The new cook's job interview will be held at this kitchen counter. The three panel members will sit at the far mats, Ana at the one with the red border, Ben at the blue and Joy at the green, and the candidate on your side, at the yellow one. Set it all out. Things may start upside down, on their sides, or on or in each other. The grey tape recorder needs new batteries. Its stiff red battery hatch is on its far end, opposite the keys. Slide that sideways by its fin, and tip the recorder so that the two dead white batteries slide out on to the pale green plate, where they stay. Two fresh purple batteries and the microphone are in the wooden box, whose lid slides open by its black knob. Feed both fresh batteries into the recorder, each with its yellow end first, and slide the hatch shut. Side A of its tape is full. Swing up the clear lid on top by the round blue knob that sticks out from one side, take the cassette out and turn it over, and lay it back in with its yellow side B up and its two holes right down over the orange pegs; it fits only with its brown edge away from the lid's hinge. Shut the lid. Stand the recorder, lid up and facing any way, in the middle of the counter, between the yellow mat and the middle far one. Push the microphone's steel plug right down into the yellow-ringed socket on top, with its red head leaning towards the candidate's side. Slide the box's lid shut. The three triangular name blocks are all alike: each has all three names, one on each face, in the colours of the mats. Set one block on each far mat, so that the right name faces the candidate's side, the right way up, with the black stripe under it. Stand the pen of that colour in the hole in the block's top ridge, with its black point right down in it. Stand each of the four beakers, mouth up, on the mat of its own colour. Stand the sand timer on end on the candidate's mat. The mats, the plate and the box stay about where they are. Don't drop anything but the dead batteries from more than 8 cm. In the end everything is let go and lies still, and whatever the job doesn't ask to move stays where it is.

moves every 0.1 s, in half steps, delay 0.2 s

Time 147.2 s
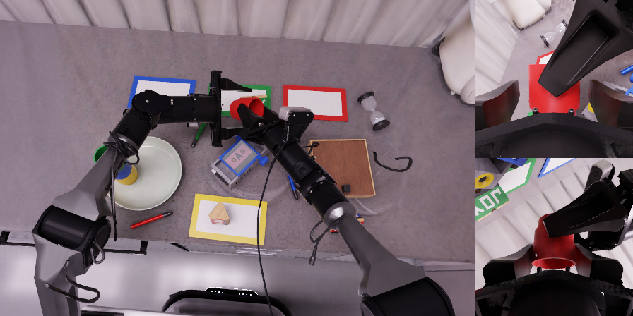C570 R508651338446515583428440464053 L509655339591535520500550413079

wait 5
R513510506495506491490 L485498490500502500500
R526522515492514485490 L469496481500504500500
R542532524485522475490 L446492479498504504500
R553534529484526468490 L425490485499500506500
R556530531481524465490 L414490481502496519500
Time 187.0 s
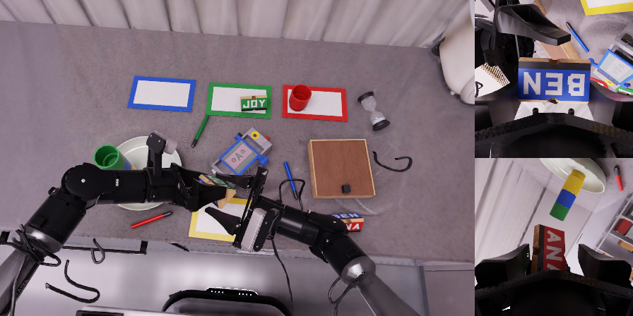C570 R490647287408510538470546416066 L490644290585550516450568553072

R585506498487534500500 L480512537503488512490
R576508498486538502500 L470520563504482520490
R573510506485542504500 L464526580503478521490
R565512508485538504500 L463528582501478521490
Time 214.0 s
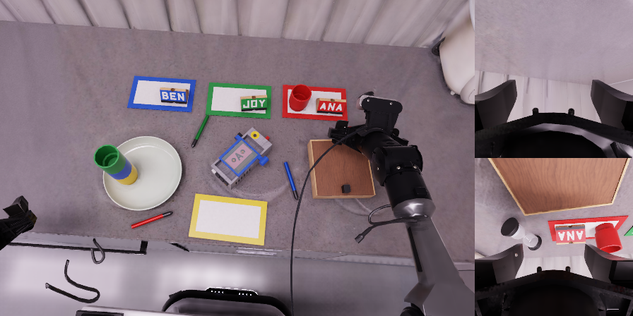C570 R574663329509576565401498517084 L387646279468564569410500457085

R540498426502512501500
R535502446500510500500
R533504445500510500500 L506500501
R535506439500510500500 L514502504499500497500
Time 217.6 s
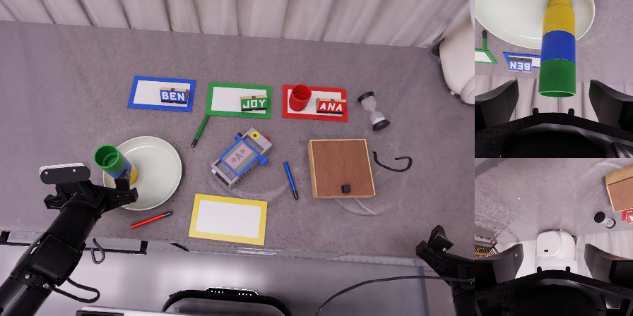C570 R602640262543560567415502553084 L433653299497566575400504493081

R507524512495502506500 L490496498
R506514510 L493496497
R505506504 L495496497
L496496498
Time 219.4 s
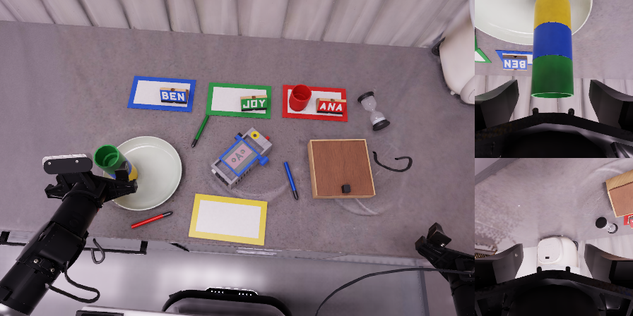C570 R603644264541564565416500554084 L431655305495564577400500493081

L502534528
L502536523496500498500
L503536517
L503526508
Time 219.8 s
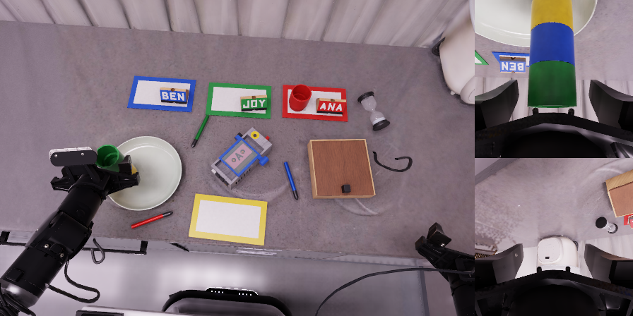C570 R603644264541564565416500554084 L431659310495564577400500493081

L503516504
L503512499
L504510497
L504510497
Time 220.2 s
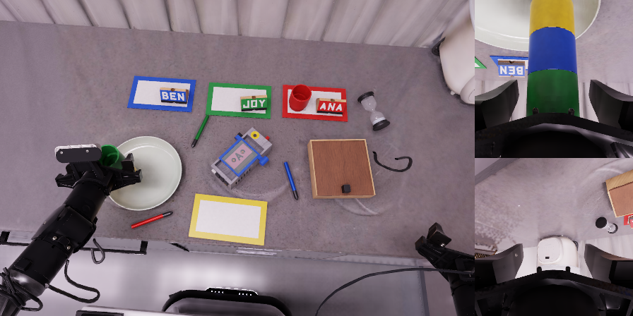C570 R603644264541564565416500554084 L431662311494564577400499493081

L504512497
L503510499498500499460
L501506498498500499460
L500502500498500499460
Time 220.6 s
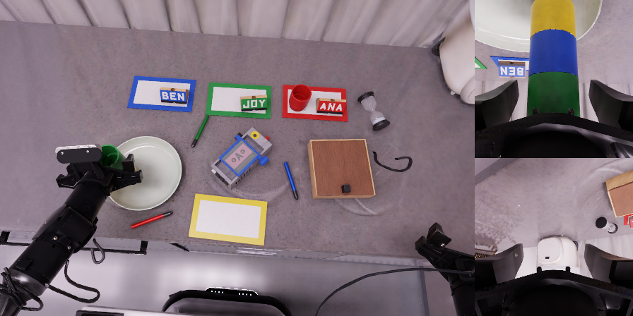C570 R603644264541564565416500554084 L431662311495564576400500493074

L500500500500500500460
L501500498500498500460
L501500498499498497460
L495492496497498501490
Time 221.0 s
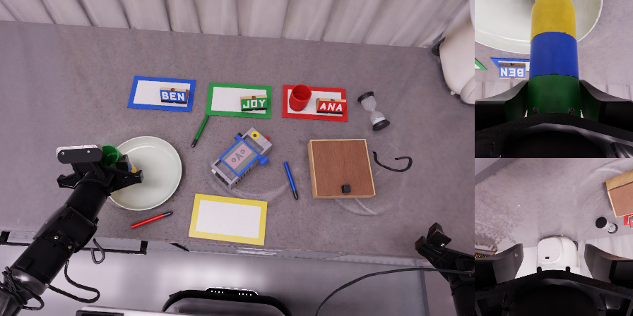C570 R603644264541564565416500554084 L431663311495565576400500493054

L493484492493500506490
L494466493495498502490
L496448498500498500490
L501442503505500498490
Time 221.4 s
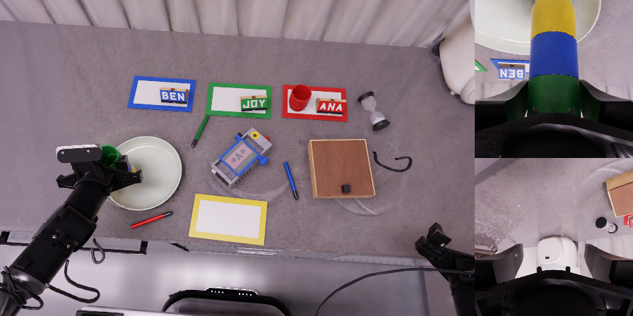C570 R603644264541564565416500554084 L430663311494567574400499493054

L502442505510500498490
L502456505508500497490
L501468503507500499490
L504474502507502499490
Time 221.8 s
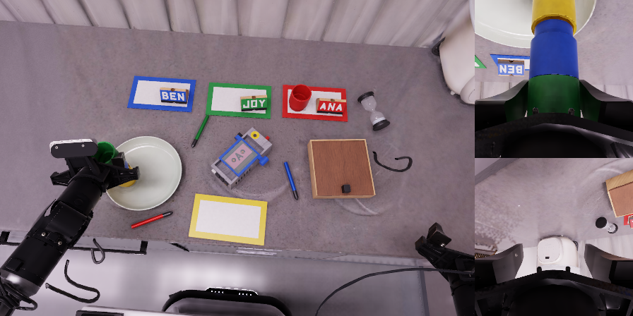C570 R603644264541564565416500554084 L430658311494567574400499492054

L502476501507500499490
L501476503507500499490
L504476502505502498490
L503480504
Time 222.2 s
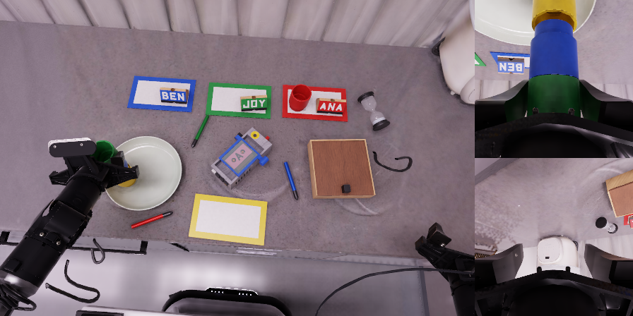C570 R603644264541564565416500554084 L430657311494567574400500492054

L501484503
L500494500
hold
hold
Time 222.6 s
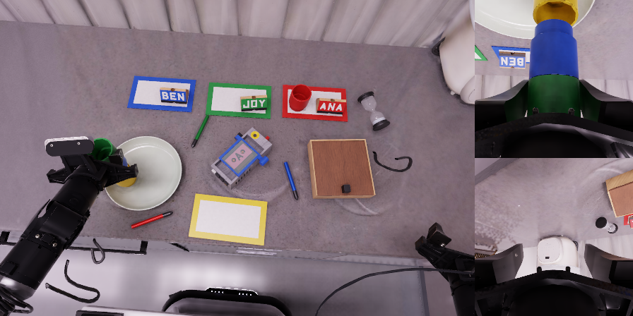C570 R603644264541564565416500554084 L431654311495565576400500493054

hold
hold
L510490511
L522482524499504502490
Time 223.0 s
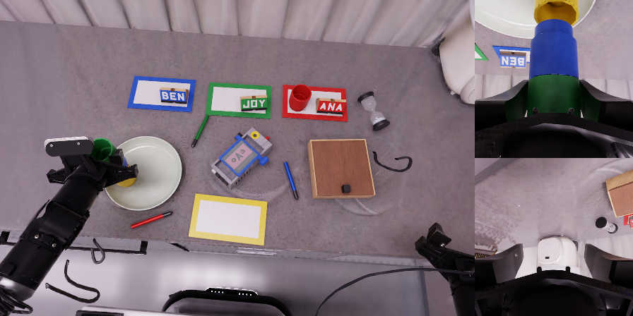C570 R603644264541564565416500554084 L431654311495565576400501493054

L538476540499506502490
L553480552499512502490
L551486546497510501490
L554492550498512499490
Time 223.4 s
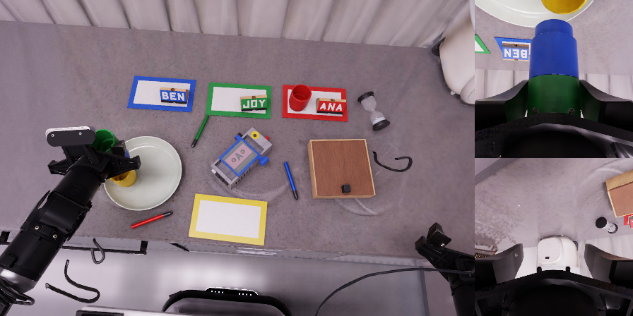C570 R603644264541564565416500554084 L434650316496564576400501494054

L558494554498512499490
L565496559500512500490
L568500561500512500490
L568502561500512500490
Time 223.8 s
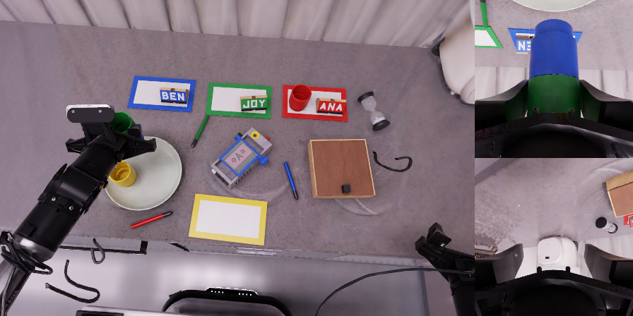C570 R603644264541564565416500554084 L442648325501565576400501500054

L567502560500514500490
L567504559501514498490
L567504559503514499490
L566502556504512497490
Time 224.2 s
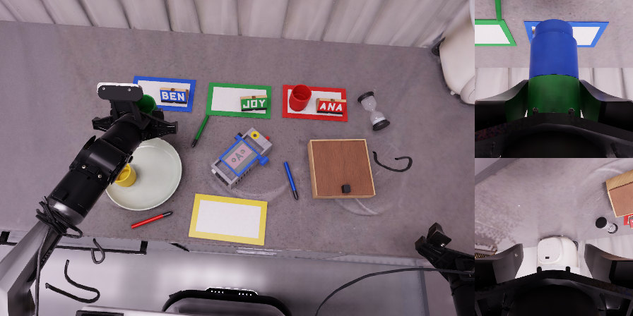C570 R603644264541564565416500554084 L453650336505566575400500506054

L566500556504512497490
L566498556506512496490
L567494554506514496490
L568492552509514495490
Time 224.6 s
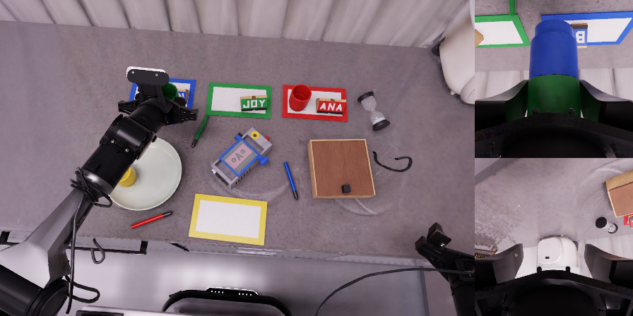C570 R603644264541564565416500554084 L463655346509567573401500513054

L568488552509514495490
L567484550512512494490
L568484548512512493490
L568484548514514493490
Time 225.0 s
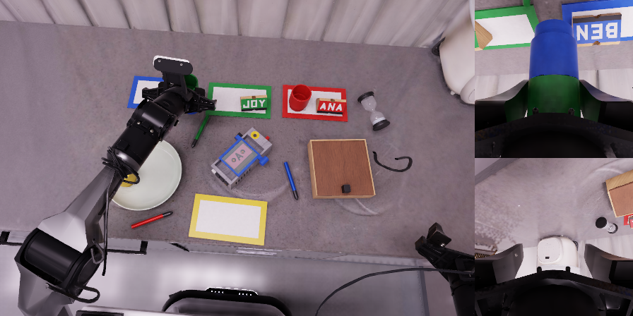C570 R603644264541564565416500554084 L473661357514567573402499519054

L564480543515514492490
L563484541513514491490
L562484536513514491490
L550480526513512491490
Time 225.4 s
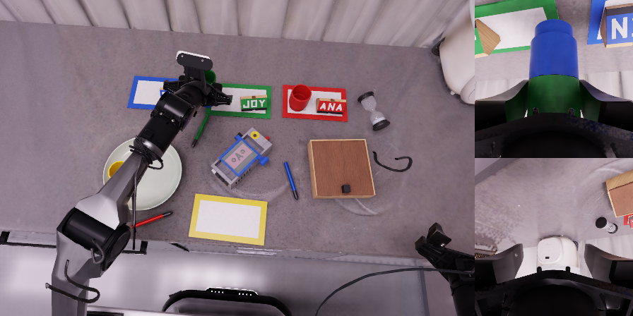C570 R603644264541564565416500554084 L483669366519566573403499526054

L535474514511508492490
L524466505509506491490
L518464500506504492490
L513464495505502494490
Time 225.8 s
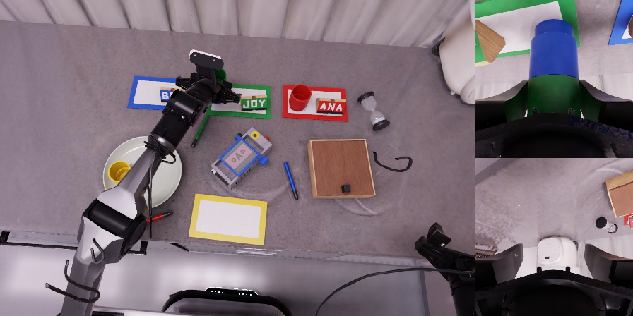C570 R603644264541564565416500554084 L488674371523564573405499530054

L512464493505502494490
L511464492503502493490
L511466492503502493490
L510466494505502494490
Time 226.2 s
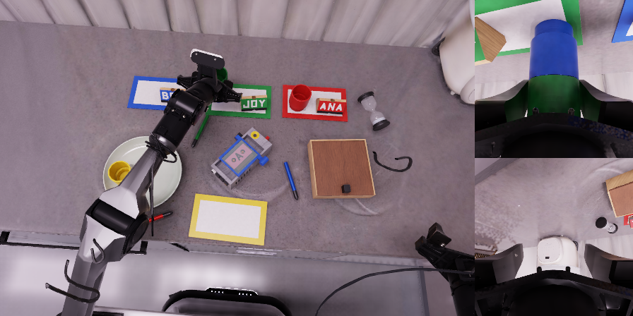C570 R603644264541564565416500554084 L489674372523564573405499531054

L508468493505500494490
L508480497504500495490
L507492503504500495490
L503506508
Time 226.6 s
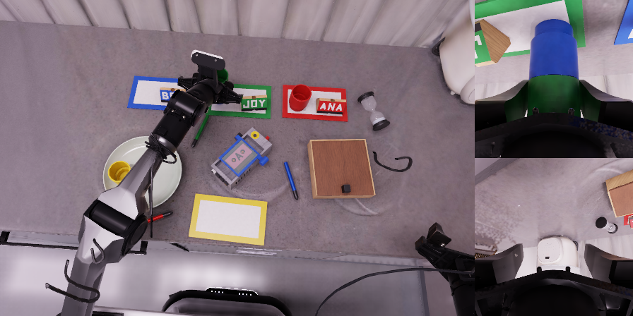C570 R603644264541564565416500554084 L490674370525564573405500532054

L498518508503500499490
L498530508
L495542506497498501490
L496542505
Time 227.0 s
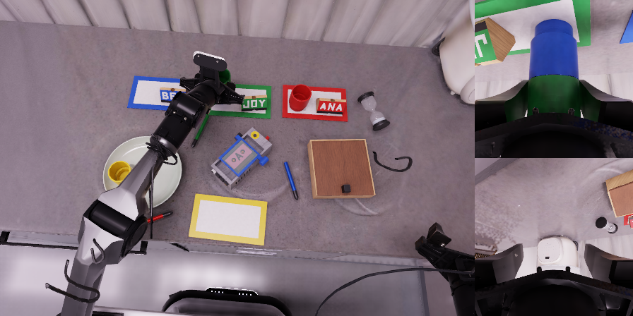C570 R603644264541564565416500554084 L491674371526563574406501533054

L494550504494498504490
L492558503491498505490
L493564501491498505490
L493564501491498505490
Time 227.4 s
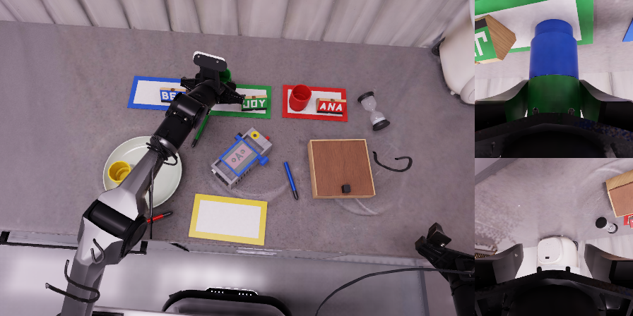C570 R603644264541564565416500554084 L492674371527561574406502533054

L493568501490498506490
L491572500488498506490
L491576500488498506490
L491578500488498506490
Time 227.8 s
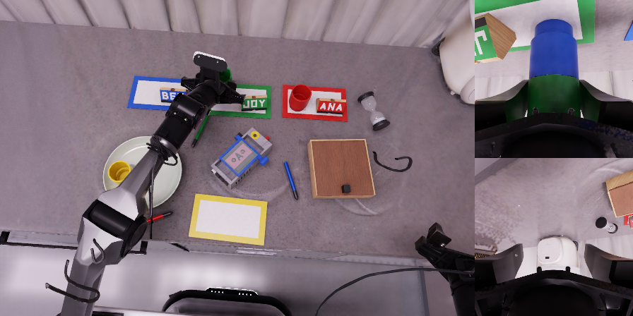C570 R603644264541564565416500554084 L492674371527560575406502533054

L489582499488498507490
L488586497485496508490
L488586497485496508490
L486586496485498508490
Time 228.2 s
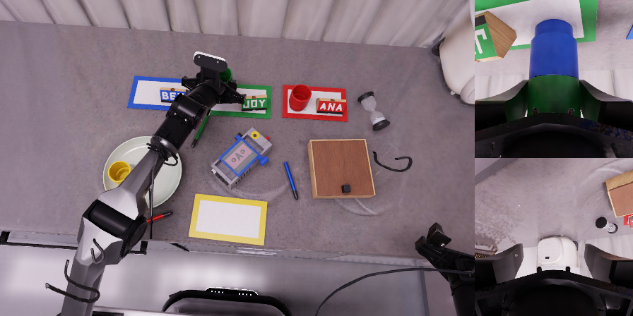C570 R603644264541564565416500554084 L492673372528559576406502533054

L488586497485498508490
L488586497484498510490
L486586496484498510490
L486586496484498510490
